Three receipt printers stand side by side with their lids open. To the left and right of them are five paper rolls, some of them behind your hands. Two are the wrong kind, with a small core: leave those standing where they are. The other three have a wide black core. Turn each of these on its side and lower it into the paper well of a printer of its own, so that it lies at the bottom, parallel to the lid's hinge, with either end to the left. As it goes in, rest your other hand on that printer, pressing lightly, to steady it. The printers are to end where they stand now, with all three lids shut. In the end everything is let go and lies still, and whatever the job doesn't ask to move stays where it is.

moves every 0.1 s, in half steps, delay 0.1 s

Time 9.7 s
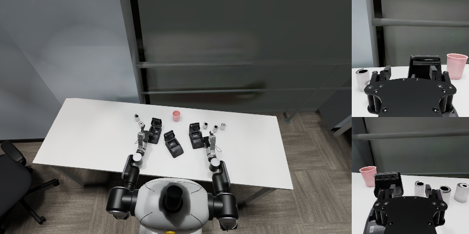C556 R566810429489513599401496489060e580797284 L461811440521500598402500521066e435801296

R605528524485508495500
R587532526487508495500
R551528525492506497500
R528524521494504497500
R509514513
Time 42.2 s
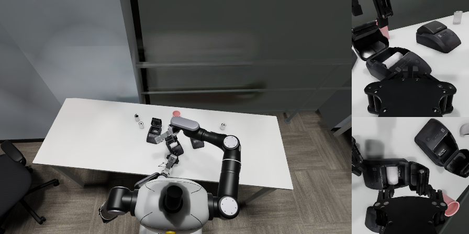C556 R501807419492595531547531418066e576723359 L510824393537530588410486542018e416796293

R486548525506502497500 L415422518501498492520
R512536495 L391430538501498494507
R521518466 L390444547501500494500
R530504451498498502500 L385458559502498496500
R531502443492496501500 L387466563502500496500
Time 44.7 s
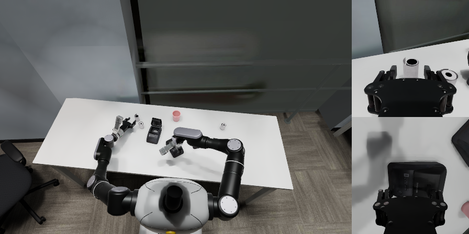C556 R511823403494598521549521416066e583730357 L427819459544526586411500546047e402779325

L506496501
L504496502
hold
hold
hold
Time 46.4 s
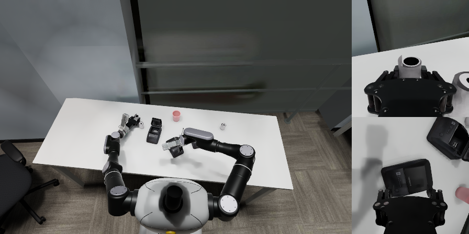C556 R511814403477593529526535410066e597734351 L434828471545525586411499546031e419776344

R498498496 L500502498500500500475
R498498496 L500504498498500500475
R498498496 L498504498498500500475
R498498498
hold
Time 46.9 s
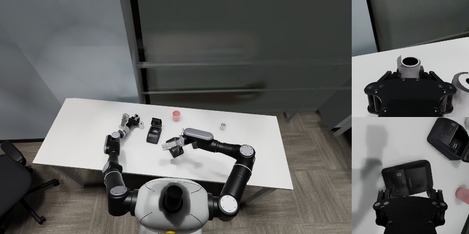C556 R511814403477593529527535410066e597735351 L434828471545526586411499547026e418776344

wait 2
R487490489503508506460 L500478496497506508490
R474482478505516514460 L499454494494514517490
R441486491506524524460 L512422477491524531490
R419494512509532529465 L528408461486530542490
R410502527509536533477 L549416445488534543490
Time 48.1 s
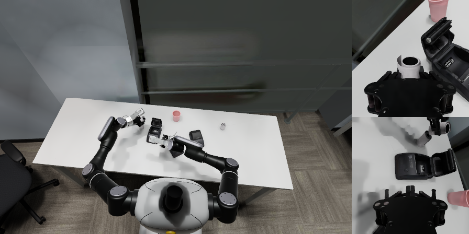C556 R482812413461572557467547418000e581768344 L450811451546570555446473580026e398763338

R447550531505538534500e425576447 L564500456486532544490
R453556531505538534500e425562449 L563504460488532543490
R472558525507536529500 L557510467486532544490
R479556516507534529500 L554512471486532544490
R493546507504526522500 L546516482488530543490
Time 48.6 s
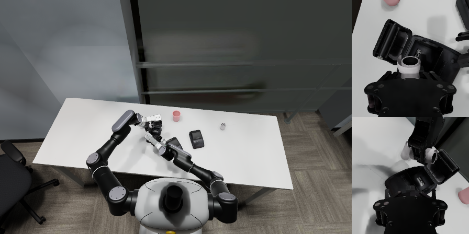C556 R470821422463554576430538439000e563785332 L464814439526591532483472594026e405754349

R498536500501518514500 L541522488488530543490
R502524502501510506500 L530520497486530544490
R502522498 L522516504488528541490
R502514500e507492513 L513508509493520531490e570456536
R502512500e509490515 L509506505494514523490e553458525
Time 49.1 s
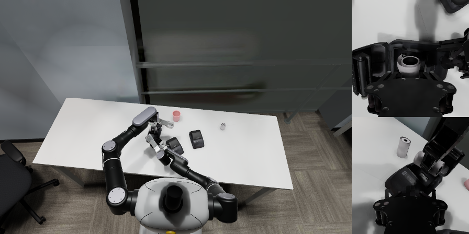C556 R469828422467550580421531448000e558789326 L471820436497598517516484597026e423746361

R504504504 L499498508499506512490
R504504504 L503496506
R504504502 L500496504
R504504502 L500496502
R504504502 L502496502
R504504502 L502498502
R504504502
R504504502
R504504502
R504504502
R504504502
R504504502
R504504502
R504504502 L500504500
R504504502 L498510502
R504504502 L496514500
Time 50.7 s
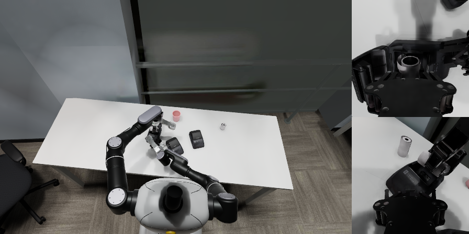C556 R469828422467550580421531448000e559788328 L471821437491598516521486597026e429741364

R504504502 L496518498e504490504
R504504502 L498518498501500506490e513484505
R504504502 L496514502503502514490
R504504502 L502520500503502514490
R504504502 L502526500503500514490
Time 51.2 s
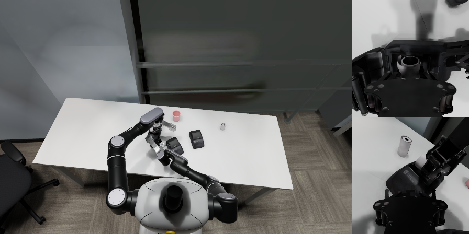C556 R469828422467550580421531448000e559788328 L471825438486597517522486596026e432740365

R504504502 L500522498501500512490
R504504502 L502516498501500510490e525490506
R504504502 L498508498e513486505
R504504502
R504504502
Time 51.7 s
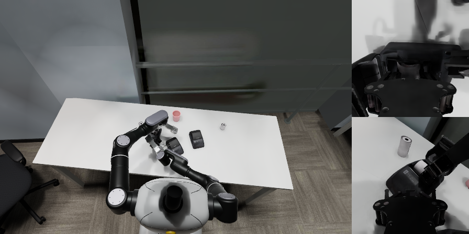C556 R469828422467550580421531448000e559788328 L471829437478596519523486596026e437740366

R504504502
R504504502
R504504502
R504504502
R504504502
R504504502
R504504502
R504504502
R504504502
R504504502
R504504502 L500500500500500500516
R504504502 L500500500500500500516
R504504502 L500500500500500500514
R504504502
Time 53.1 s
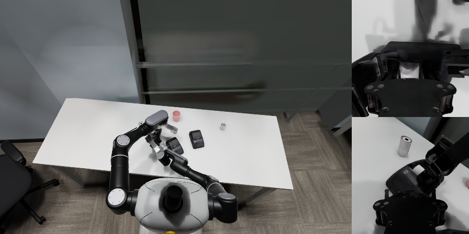C556 R469828422467550580421531448000e559788328 L471828438478596519523486596038e437740366

R504504502
R504504502
R504504502
R504504502 L500476496
R504504502 L499450492
R504504502 L496416496507502493510
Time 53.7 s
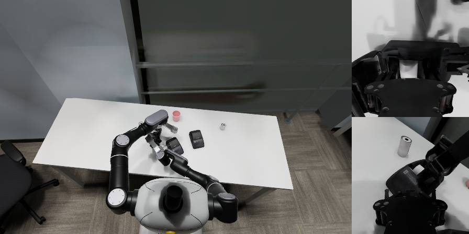C556 R469828422467550580421531448000e559788328 L471826437478596519523487596040e435738366

R504504502 L490392501515504487510
R501494494 L495404529519502484523e447440487
R501484488e513494509 L507432550519502486518e479458494
R502466478500502504540e524498502 L512476567519504488511
R502450474505500508540 L517504579519502486500
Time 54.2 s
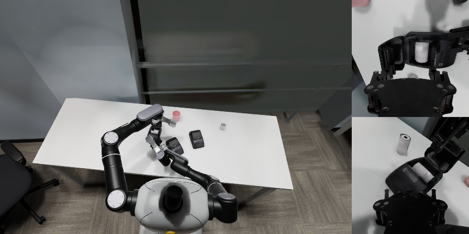C556 R470827421469551580420531449004e561788327 L471807442489595531523473593065e425727364

R532444461505502516540 L513536551509500491500
R564446452504506518539 L510550523
R584452454504508520526 L501538486
R586456456506506520514 L494518458
R597468461506508520500 L487506443498502498500
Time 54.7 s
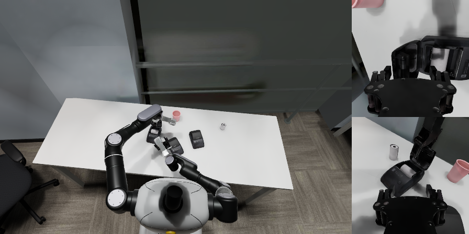C556 R484815412467543584415524454065e577790319 L472814449493593536522466592066e427733365

R597472463504508520500 L484502437494502499500
R599476467504508518500 L484508439488502497500
R599478469506506518500 L486516441485504495500
R600482471504506520500 L487530449485504493500
R602486472504508518500 L488542455485502493500
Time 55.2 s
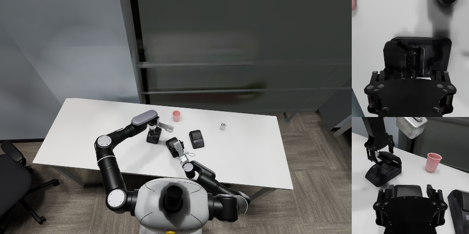C556 R511810405467534588409511461066e599787304 L469817433496596527523474594066e416732361

R590488475506508518500e558464432 L491536471490500497500
R576494477503506516500e547466439 L497524484
R553502483501504512500 L502510496
R533502489503504508500 L500504500
R511500493
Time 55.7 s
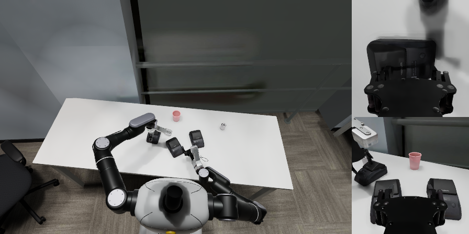C556 R530808400468527591406500467066e613779290 L467823428498598521523480595066e413735360

R502502496
R498498498
R496496498
R496496498
R496496498
R496496498
R498496500
hold
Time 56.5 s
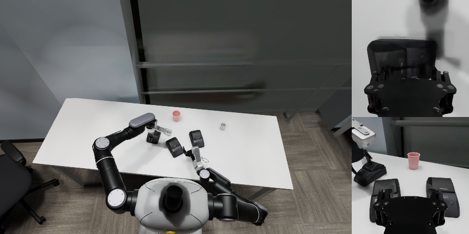C556 R531809400469526591405500467066e613778289 L467823428499598522523479595066e413734359

L491478495504500500500
L485454491508500499500
L464436485514502499500
L452432476516502499500
L454450478514500499500
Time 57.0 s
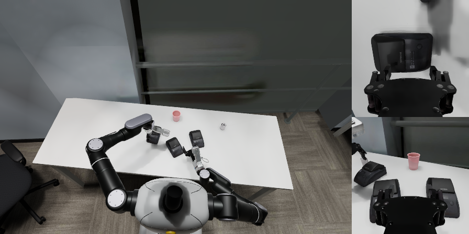C556 R531808400469526591405500467066e613778289 L463815425499596528523473594066e406731355

L468466485510500501500
L485484491
L496492498
hold
L500496500
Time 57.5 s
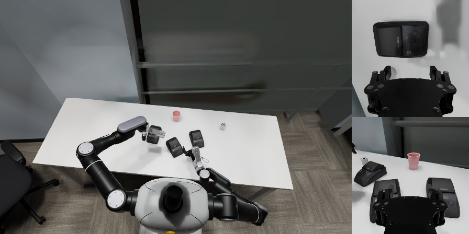C556 R531808400468526591405500467066e613778289 L457810422499594533523468592066e398729350

L500496500
L500496500
hold
hold
hold
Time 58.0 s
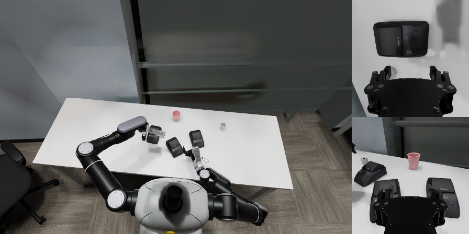C556 R531808400468526591405500467066e613778289 L457810422499594533523468592066e398728349

hold
hold
hold
hold
hold
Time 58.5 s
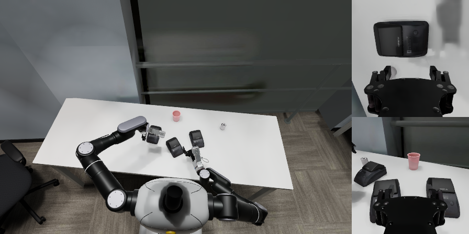C556 R531808400468526591405500467066e613778289 L457810422499594533523468592066e398728349

done
